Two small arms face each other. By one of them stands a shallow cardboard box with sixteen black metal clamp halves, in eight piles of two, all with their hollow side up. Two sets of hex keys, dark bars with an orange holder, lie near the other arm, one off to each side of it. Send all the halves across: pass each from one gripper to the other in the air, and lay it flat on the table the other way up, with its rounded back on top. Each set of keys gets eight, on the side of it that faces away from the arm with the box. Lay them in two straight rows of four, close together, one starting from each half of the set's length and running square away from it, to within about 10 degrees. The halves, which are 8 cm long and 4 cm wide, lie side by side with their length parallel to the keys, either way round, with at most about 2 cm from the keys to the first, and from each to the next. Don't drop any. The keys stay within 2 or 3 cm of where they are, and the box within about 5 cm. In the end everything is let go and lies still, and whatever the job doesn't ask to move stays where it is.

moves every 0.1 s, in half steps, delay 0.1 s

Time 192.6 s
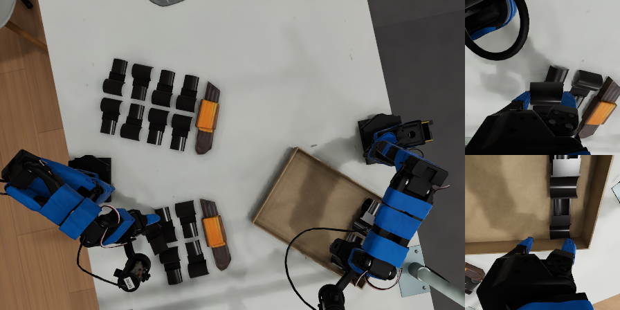C589 R554663204495599490415501552049 L454667218517598487410510458041

R527514498515492494500 L463512505523534520490
R512508502508500497500 L480506501513520510490
R508506503506500499500 L492502499504508503490
R505506505
R507506505506502499500
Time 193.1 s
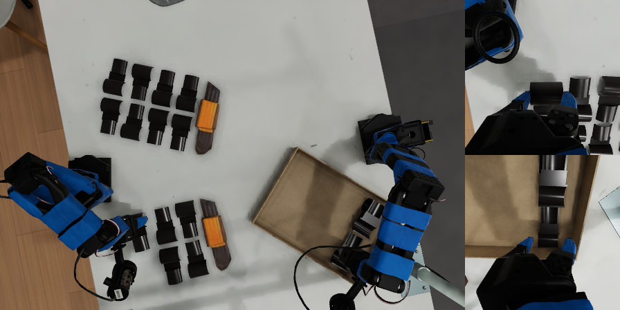C589 R559664203498600498412500547049 L447669219503600499403503476041

R507506505506502499500
R505506505506502499500
R503506505
R504504503
hold
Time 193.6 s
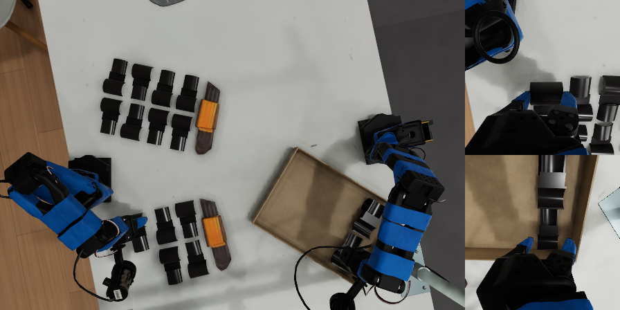C589 R559665203499600499412499548049 L447669219503600499403503477041

hold
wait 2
R500510500 L502504500
R498518502 L502508500498500498490
R498532502 L502516500
R498540502 L502524502498500498490
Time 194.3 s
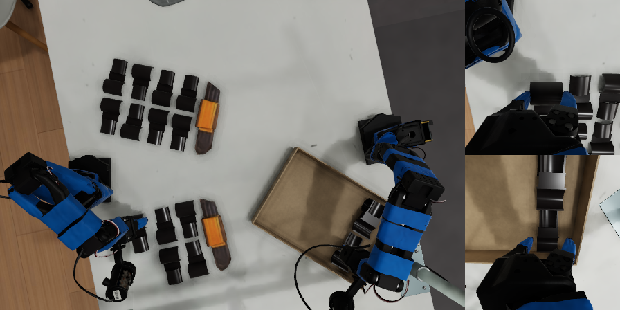C589 R560667203499600499412499548049 L448670218504600498402503478041

R500542502 L499526504
R500540502 L500526502
R502528500500500500495 L500520502
R506516499500498500495 L500514502
R507506495498500500492 L496508501500498500514
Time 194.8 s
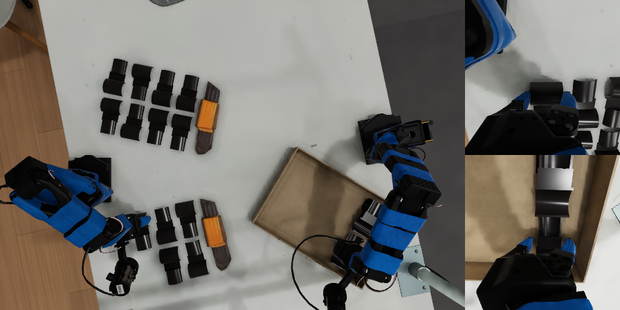C589 R560676203499600500412499548047 L448675218505600497402504479041

R505500495500500500494 L490504503502498502506
R503498496500500500475 L492502501
R500500498498500500477 L496502501
R498498500498500500479 L499490504498494500500
R500496500500500500479 L503476505498492498500
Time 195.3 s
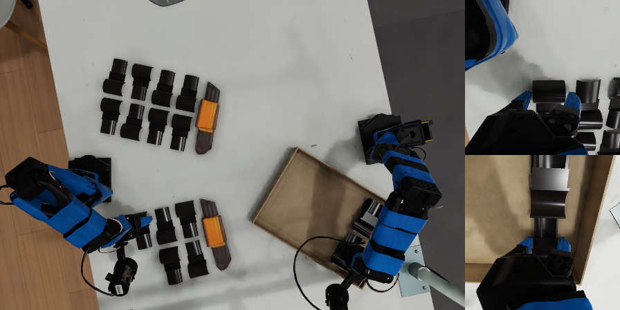C589 R561676203499600500412499548040 L447675218504600497402504479047

R500484498498500500479 L516460500489482490500
R498470498 L531448494478472483500
R496456497 L551446495466460473500
R493442493492502503490 L565448497459448464500
R473442490481508505490 L577448509454440455505
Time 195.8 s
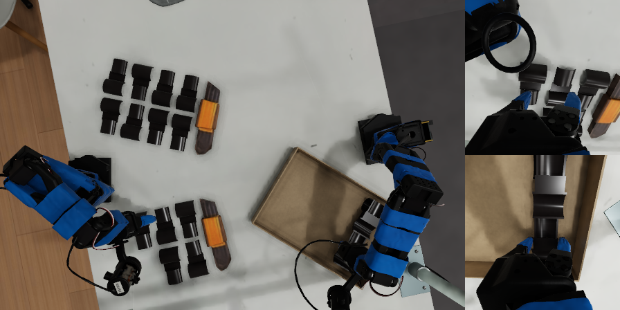C589 R561671204500600503412498548040 L454664218521596483411511456047

R455442491472512510490 L588446519451436448505
R425450503459524516490 L593442538452432442510
R405456512450532525490 L596440550452432438507
R383460537448538535490 L591442566457436435505
R371454552445544546490 L584446577463440438500
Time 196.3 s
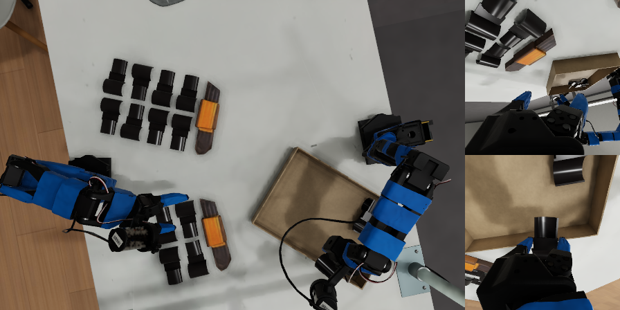C589 R548660204488597478422504562040 L476648225574561474455517412056

R365450577447550557490 L567454581470448443500
R369450594454552566490 L555460579477458448500
R378448613461554573490 L541464567484466455500
R395450624473554573490 L528466555489476464500
R417454625484552568490 L517480535493484479500
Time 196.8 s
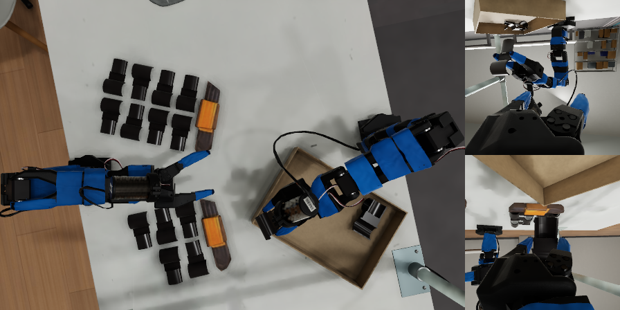C589 R512647227424553462457505590040 L493634246600507505504504400057

R438460618491546561490 L508492517496492489500
R457468599499538550490 L501498508497496495500
R472476579503530537490 L499500506
R485484544503516521490 L499502504
R495490521504508511490 L499502504
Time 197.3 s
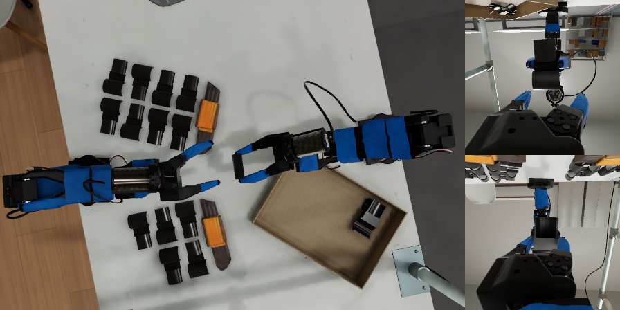C589 R500640250402514487487500599040 L495632249600499509509502400057

R499492510503502507490 L499502504
R499492508503502505490 L499502504
R499494506
R499492504
R499494504
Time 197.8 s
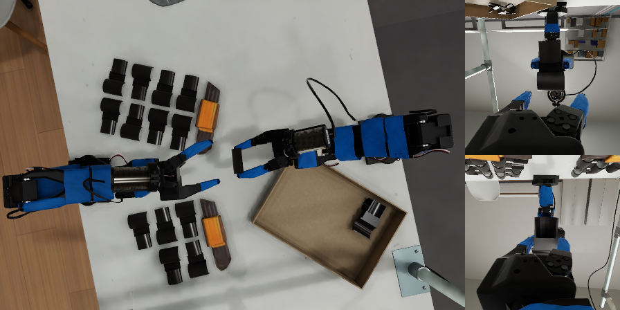C589 R500639253401511490490499600040 L495632249600499510510501400057

R499494506
R499494504
R500494502
R500496500
hold
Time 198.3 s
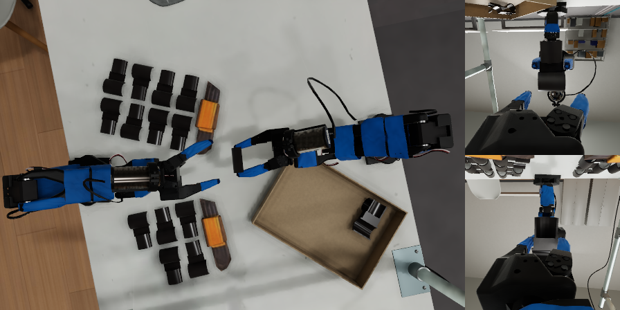C589 R499639253401510491491498600040 L495632249600499510510501400057

hold
L506500501
L514500504502498502500
L526500504
L536500505
L534500503
L530496504
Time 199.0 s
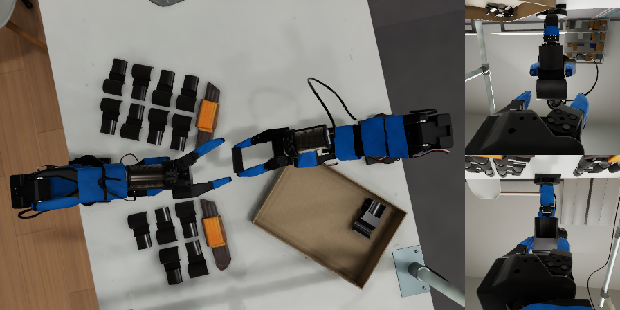C589 R499639253401510491491498600040 L500633250599501510510501401057

L519496507502498500480
L508498513502496500480
L503500508500496500466
L502502502500498502477
L500502500502500502477
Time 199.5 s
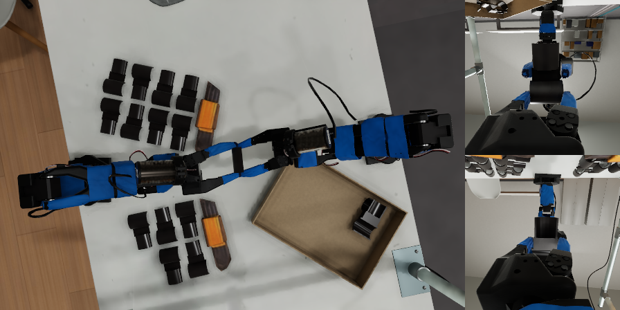C589 R500639253401510491491498600040 L503632252599500513513501401041

L502502500502500500477
R498498500500500500514 L502500500
R500500502500500500511
R502498502500502500508 L498498500
R506502501 L496488501
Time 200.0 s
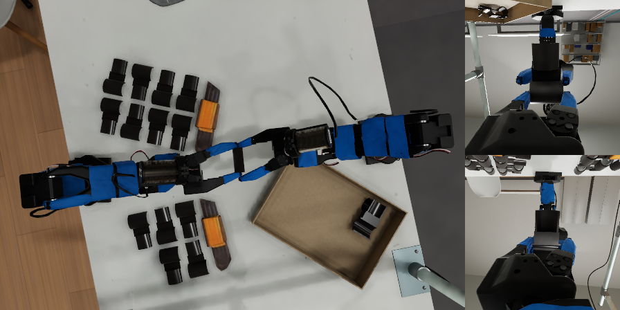C589 R499638253401508491491498600049 L504634252599503513513501401041

R519512493499496492500 L487492490502504498490
R533522481496492483500 L481500479501508504490
R548532450497480467500 L479512450503518519490
R558534422498468455500 L481524426504528531490
R577534402500456445500 L480534402508540542490
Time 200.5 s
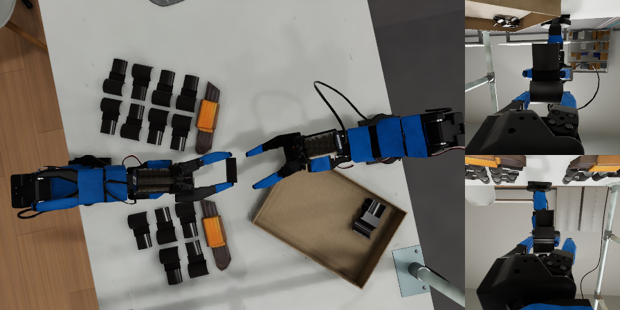C589 R506640247404521483482498598049 L500635246599513504504502400041

R595538391505450436500 L476540387513548550490
R621544394517444428500 L458544371522558556490
R639548407529442425500 L445548365528564559490
R645550434541444429500 L426556370537566562490
R648550457552446437500 L413556378544568559490
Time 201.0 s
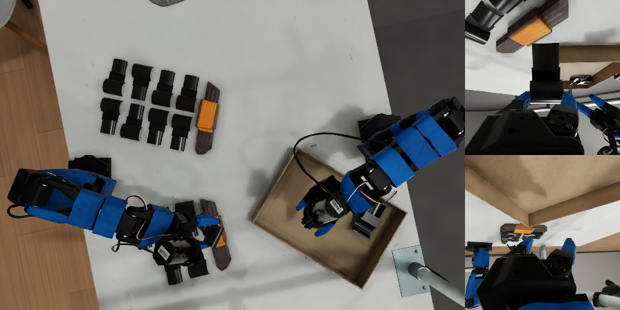C589 R535652222450575456441508581049 L489650214569565469453509412041

R636546484558452448500 L404552395547568551490
R621542502560456460500 L398552412552566546490
R595534512552466473500 L401544431549560538490
R574528519545472484500 L411538446544552529490
R546518517532482491500 L429528463534540519490
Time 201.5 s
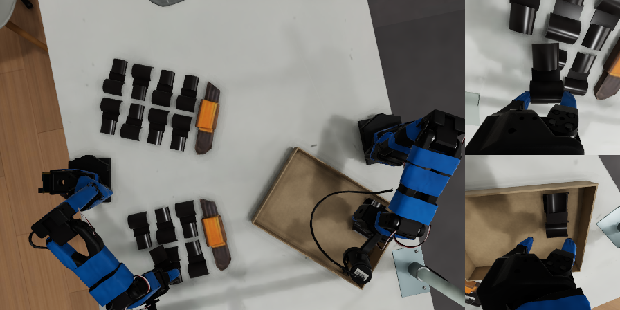C589 R566663220496599489416503555049 L464665189513598484409506458041

R525512512519492497500 L445522476526532514490
R511506508510498497500 L468510487515520506490
R505504507506500499500 L485502492506510503490
R503504505 L494498497
R503504505
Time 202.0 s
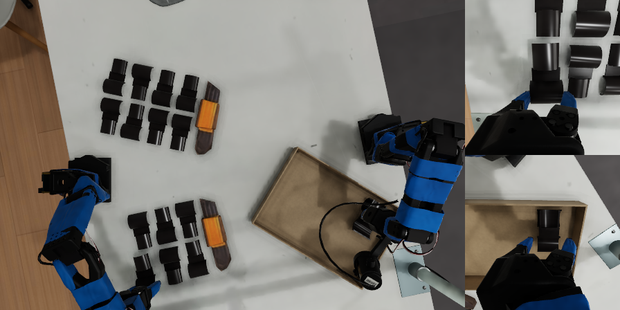C589 R570664221499600498413500549049 L454669185502600500403502477041

R503504505
R503504505
hold
hold
hold
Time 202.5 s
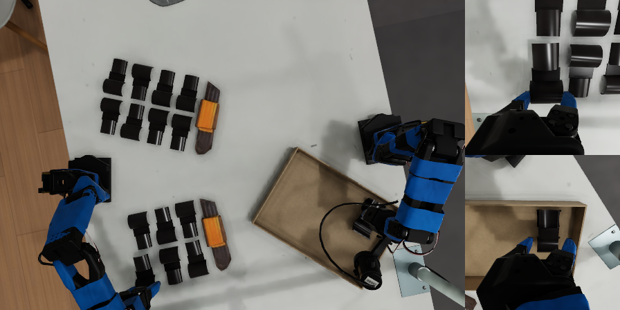C589 R570665221499600499413500549049 L454669185502600500402502478041

hold
R500506500 L500504498498500500490
R500514500 L501508496496502497490
R500522500 L501516496
R502528502 L501522496496502497490
R502530502 L503522496
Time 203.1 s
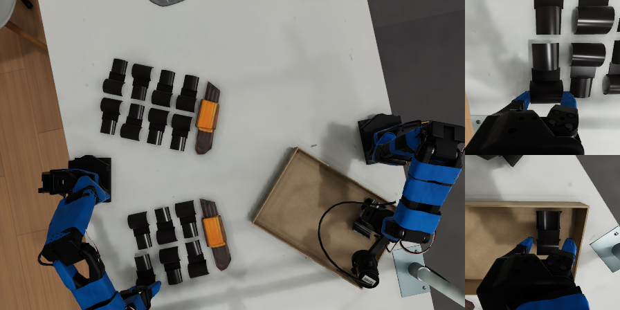C589 R570668221499600499413499549049 L454671184503600498402503479041

R500530502 L500524498
R504520501502500500495 L500520500
R506512499502500500495 L500514500
R505504495498500500491 L498508498500498500514
R505500495498500500494 L494504497498498500506
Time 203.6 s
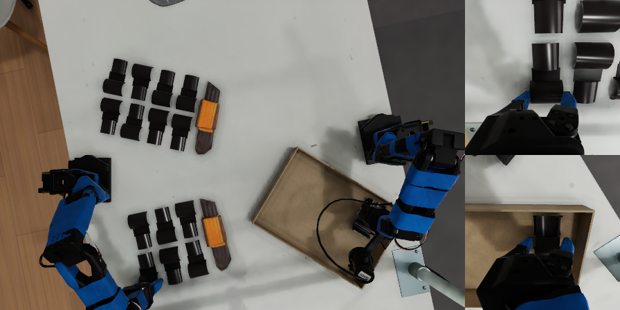C589 R571673221499600500413499550045 L454676184503600498402503480042

R503498494498500500475 L494502499
R500500498498500500478 L498500502500496500500
R500500500500500500479 L502488502
R500498500500500500479 L504478503
R500484500500500500479 L519466509492488497500
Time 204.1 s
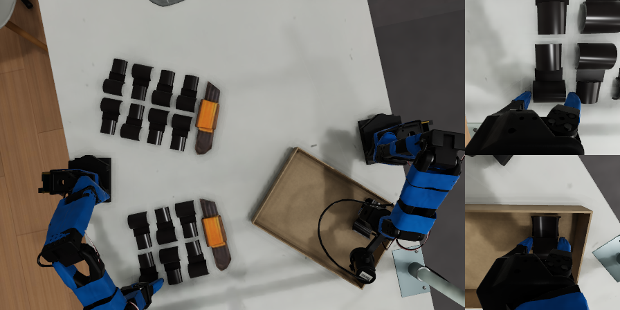C589 R572673221499600500413499550040 L453675184503600498402503480047

R500472500 L534458513483478493500
R495460495494502501490 L558454529470464485500
R491452491490502501490 L573462541462456480500
R474454484479510505490 L588456559452446469505
R457456475465516507490 L592452574449438462505
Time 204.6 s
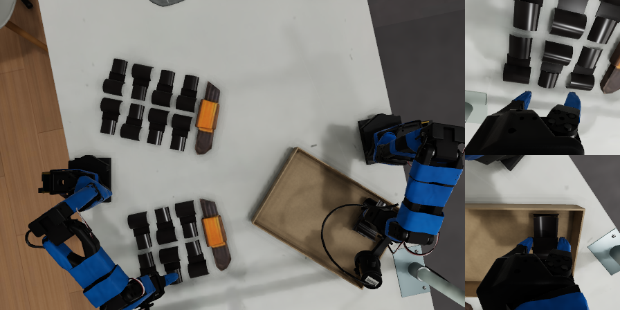C589 R571666221499600499414499551040 L467662191521594475412508454048

R429460473453526515490 L593446595448432454510
R407462474444530524490 L591444610449430446507
R380460492440540538490 L577442624454430439500
R365460508440546548490 L562444628463432438500
R351452535444552563490 L544446628471438439500
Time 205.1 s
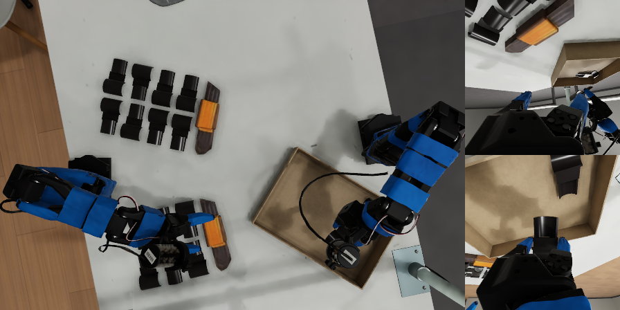C589 R548656215472587459430511571040 L490645219580552470461509408057

R346452558453554570490 L528450623478444440500
R356454586467556574490 L515460601485454449500
R367458604479556576490 L506472586490462460500
R393466610490552567490 L501482559494476473500
R415474611497548558490 L501494536498484486500
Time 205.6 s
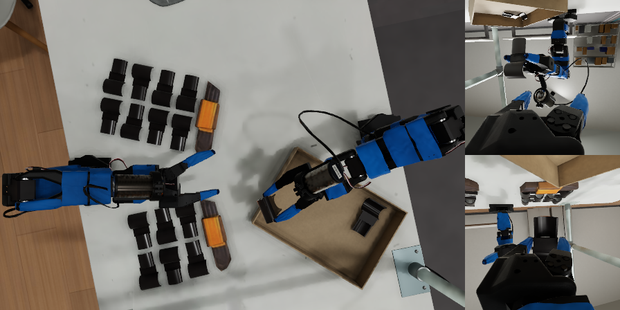C589 R511643234411530465465506593040 L495632246600504505505502400057

R440476594501538547490 L499498518497492493500
R458480577505530535490 L499502508
R475480545505518523490 L499504504
R489488523505508509490 L499504504
R497488508503504507490 L499502504
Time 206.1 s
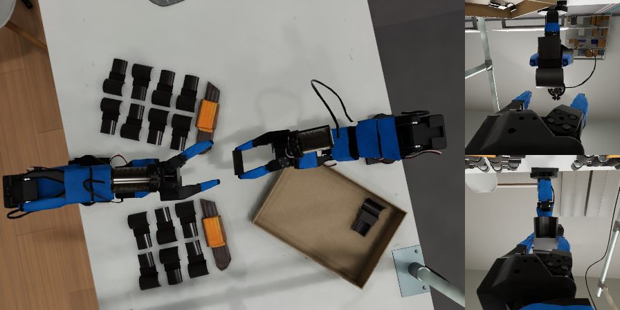C589 R500640252401502490490500599040 L495632249600499509509501400057

R497490506503502507490 L499502504
R497490506503502507490
R497490506503502505490
R497488506503502507490
R497490504
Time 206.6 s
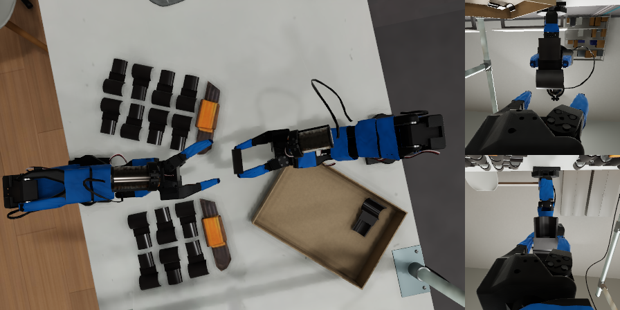C589 R500640253400501490490499600040 L495632250600499510510500400057

R500494502
R500496502
hold
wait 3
L508496501504500499500
L516492502
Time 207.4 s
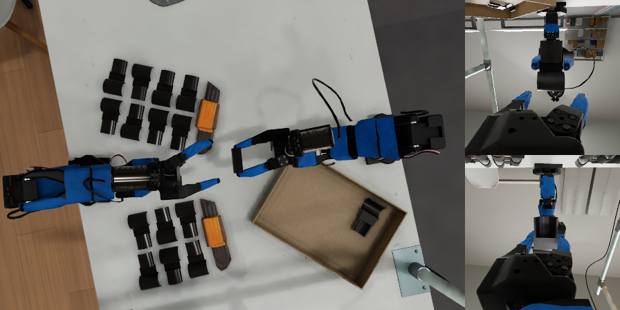C589 R499639253400500491491498600040 L495632250600499510510500400057

L526496504504500499500
L534494505507500497500
L534496505
L532494503
L519494507500498498481
